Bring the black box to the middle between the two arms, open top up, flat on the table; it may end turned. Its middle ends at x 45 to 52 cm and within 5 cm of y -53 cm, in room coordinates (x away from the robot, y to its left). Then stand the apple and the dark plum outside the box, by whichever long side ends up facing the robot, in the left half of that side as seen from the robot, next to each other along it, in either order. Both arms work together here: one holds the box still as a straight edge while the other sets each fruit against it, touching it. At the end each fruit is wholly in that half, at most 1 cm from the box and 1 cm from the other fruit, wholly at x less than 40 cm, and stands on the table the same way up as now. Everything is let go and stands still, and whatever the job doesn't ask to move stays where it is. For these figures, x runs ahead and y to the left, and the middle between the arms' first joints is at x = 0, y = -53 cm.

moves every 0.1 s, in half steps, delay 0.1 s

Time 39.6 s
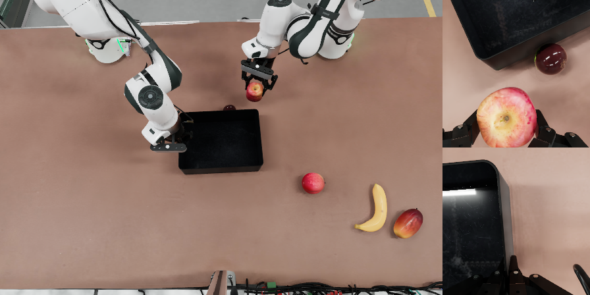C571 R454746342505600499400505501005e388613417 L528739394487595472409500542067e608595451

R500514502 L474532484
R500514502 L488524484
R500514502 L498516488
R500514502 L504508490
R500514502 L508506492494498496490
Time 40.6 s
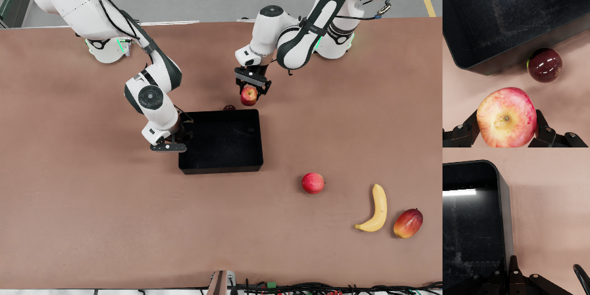C571 R454746342505600499400505501005e388613417 L523744392488596475409499541067e607598439

R500514502
R500514502
R500514502
R500514502
R500514502
R500514502 L496510492
R500514502 L490520484
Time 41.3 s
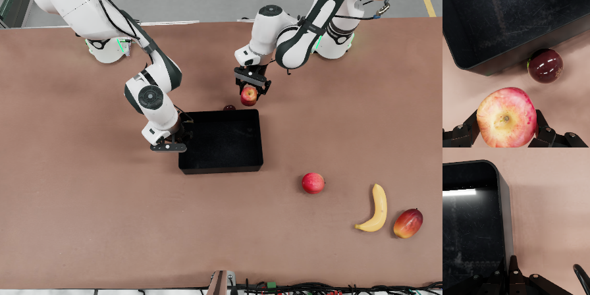C571 R454746342505600499400505501005e388613417 L523744392488596474409500541067e606598438

R500514502 L490520484
R500514502 L488520490
R500514502 L484524486
R500514502 L482526480
R500514502 L482526476
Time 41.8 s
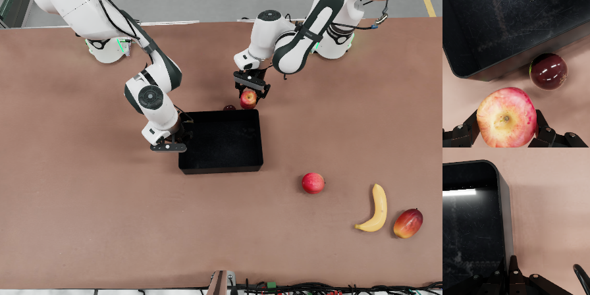C571 R454746342505600499400505501005e388613417 L523747388489596473409501541067e606600433

R500514502 L482526478
R500514502 L486522482
R500514502 L488520484
R500514502 L490514488
R500514502 L490512490
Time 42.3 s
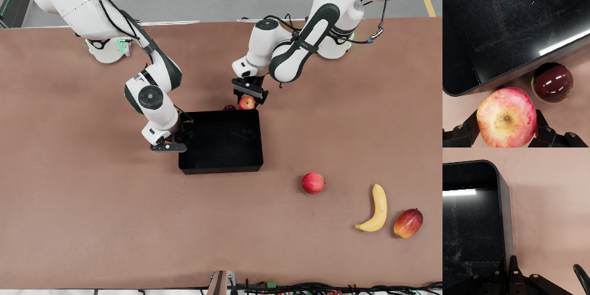C571 R454746342505600499400505501005e388613417 L521751384489596474409500541067e604604427

R500514502 L492510494
R500514502 L492508494
R500514502 L492508496
R500514502 L494506496
R500514502 L494506498
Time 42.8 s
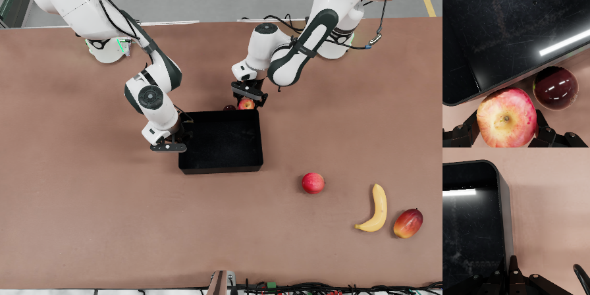C571 R454746342505600499400505501005e388613417 L521752383489596474409500541067e604605425

R500514502 L494504496
R500514502 L494504496
R500514502 L494502496
R500514502 L494502496
R500514502 L494500496
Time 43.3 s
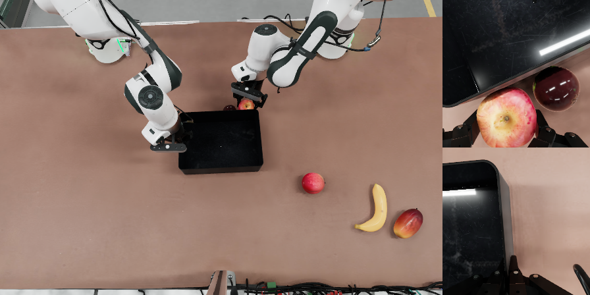C571 R454746342505600499400505501005e388613417 L521753382489596474409500541067e603606424

R500514502 L494500496
R500514502 L494500496
R500514502 L494500496
R500514502 L496500498
R500514502
R500514502
R500514504
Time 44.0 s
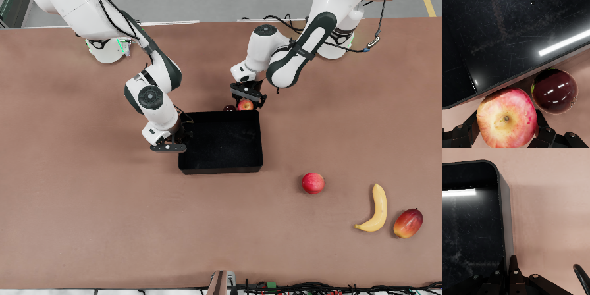C571 R454746342506600499400506501005e388613417 L520753382488596474409500541067e603606423

R500514504
R500514504 L502500500500500500514
R500514504 L502500500500500500514
R500514504 L502500500500500500514
R500514504 L502500500500500500510
R500514504 L502502504
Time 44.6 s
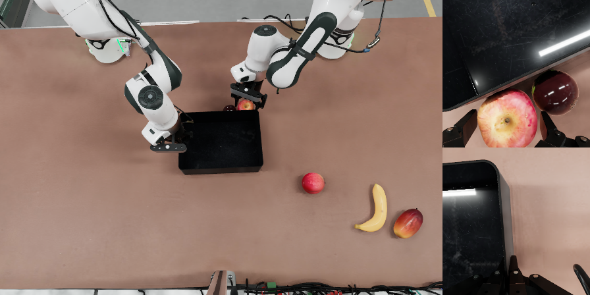C571 R454746342506600499400506501005e388613417 L520753381488596474409500541081e603606423

R500514504 L502502506
R500514504 L500500506
R500514504 L500500506
R500514504 L500498504
R500514504 L502498504
R500514504 L502498504
R500514504 L504494506
R500514504 L504488508
R500514504 L506480510
R500514504 L508472514
R500514504 L510462516
R500514504 L516452518
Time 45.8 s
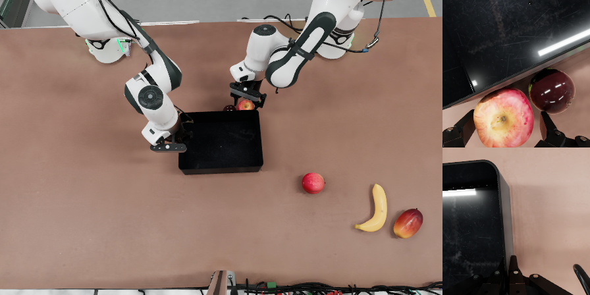C571 R454746342506600499400506501005e388613417 L519753382488596474409499541081e603606424

R500514504 L526442520
R500514504 L534436520
R500514504 L540424522
R500514504 L542414522
R500514504 L542408522494500496500
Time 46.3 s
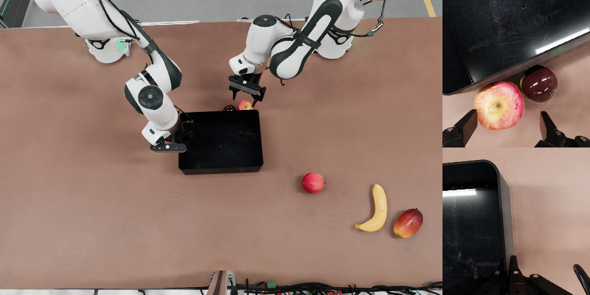C571 R454746342506600499400506501005e388613417 L518745386487596477409497540081e605601432

R500514504 L546406520492500496500
R500514504 L548412516490500496500
R500514504 L550420510490500494500
R500514504 L548436504488500494500
R500514504 L538450502490500494500
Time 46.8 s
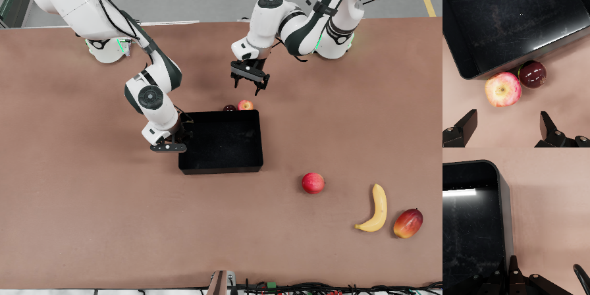C571 R454746342506600499400506501005e388613417 L520730391487597477409497540081e607594453

R500514504 L530468500492500496500
R500514504 L526482498
R500514504 L524490496
R500514504 L524494494
R500514504 L522494494
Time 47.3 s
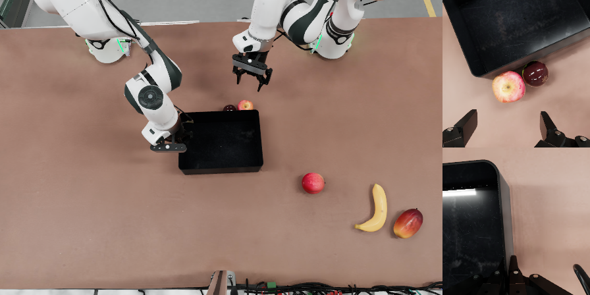C571 R454746342506600499400506501005e388613417 L522726392488596474408500540081e608593462

R500514504 L520492496
R500514504 L518492496
R500514504 L512492498
R500514504 L508492500
R500514504 L504496500
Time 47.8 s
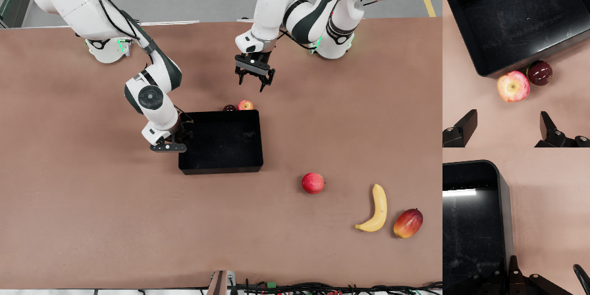C571 R454746342506600499400506501005e388613417 L524726391489596474408500540081e608593464

R500514504
R500514504
R500514504 L498504500
R500514504 L496504500
R500514504 L496504500
R500514504 L496504500
R500514504 L496504500
R500514504 L496504500
R500514504 L496504500
R500514504 L496504500
R500514504 L496504500
R500514504 L496504500
R500514504 L496504500
R500514504 L496502500
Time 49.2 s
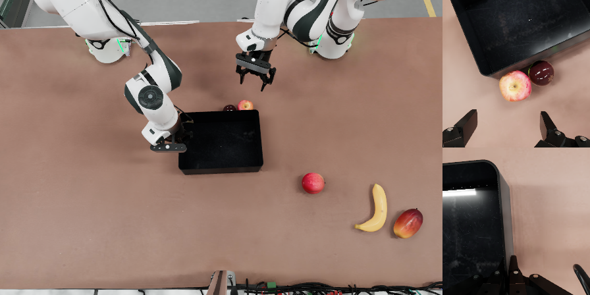C571 R454746342506600499400506501005e388613417 L525725391489596473408501540081e608593466

R500514504 L496500498
R500514504 L496498496
R500514504 L496496496
R500514504 L496496496
R500514504 L498498496
R500514504 L498498498
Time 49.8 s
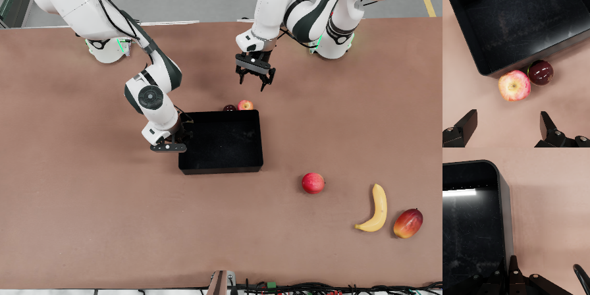C571 R454746342506600499400506501005e388613417 L524725391489596474408500540081e608593466

R500514504
R500514504
R500514504
R500514504
R500514504502498500535
R500514504502498500535
R500514504502498500535
R498506502500498502523
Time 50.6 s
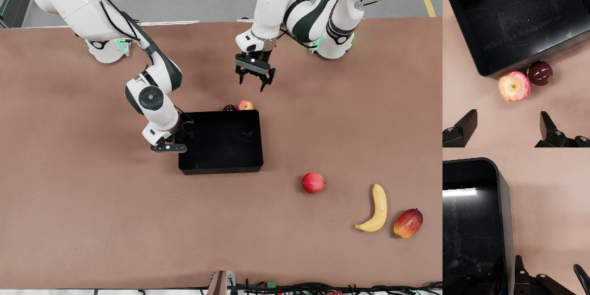C571 R455748342506600500400506501024e388614417 L524725391489596474408500540081e608593465

R498492500500498502509
R496480500
R496478502
R492482506
R490486508
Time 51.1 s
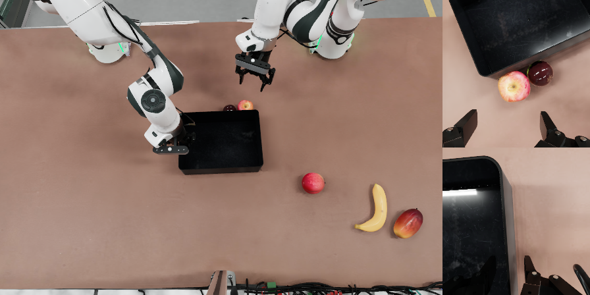C571 R456750341506600499400506501040e389615415 L524725391489596474408500540081e608593465

R488490510
R490492510
R492498508
R492488508
R494476506
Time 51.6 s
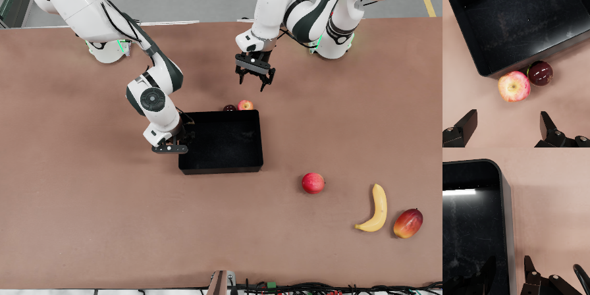C571 R455748341505600500400505500040e388614417 L524725391489596474408500540081e608593465

R494458504
R494444504
R494430504
R494422504
R496414506
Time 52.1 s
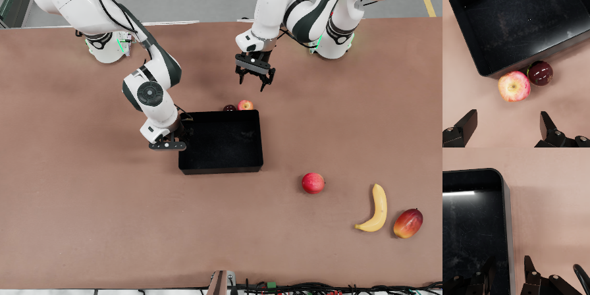C571 R454740341504600499400504500040e386610420 L524725391489596474408500540081e608593465

R496410506
R498418506
R502426506504502494500
R506444504504502492500
R510458504504500492500
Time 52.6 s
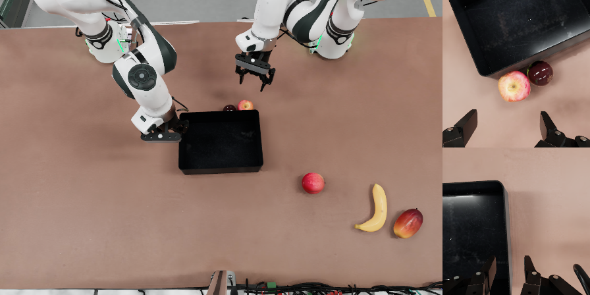C571 R452724342502600498400502500040e383605427 L524725391489596474408500540081e608593465

R512478502504500492500
R514492502506500492500
R514500502506500492500
R514502502506500492500
R516502502506500492500
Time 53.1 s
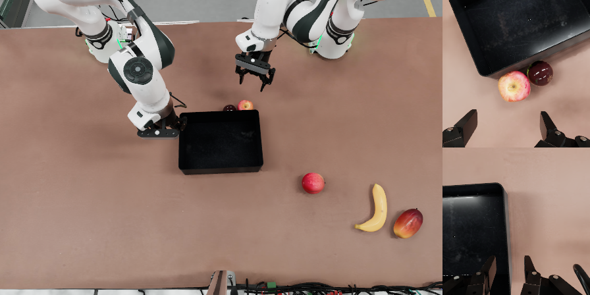C571 R451719342502600497400502500040e382603429 L524725391489596474408500540081e608593465

R516502502506500492500
R514502500504498494500
R510502498
R508504496
R506504496
